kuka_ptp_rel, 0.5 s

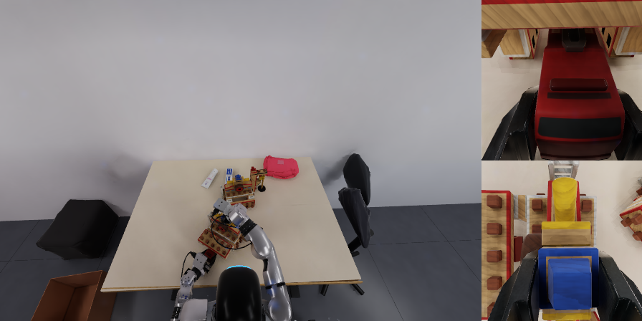R joints -117 -11 64 58 47 69 48, 366 73 167, 24 44 -86, 88 -48 0, 31. L joints 11 21 4 -25 -13 17 -28, 254 135 29, 83 -48 -28, -50 -86 -3, 42. Camera -61 -8 1004, 70 1 -72, 2 -100 1

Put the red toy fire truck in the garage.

R: GRIP(0.0)
L: PTP_REL {A1 -3.14, A2 -1.04, A3 -1.57, A4 3.20, A5 0.99, A6 -0.19, A7 0.81}
L: GRIP(0.0)
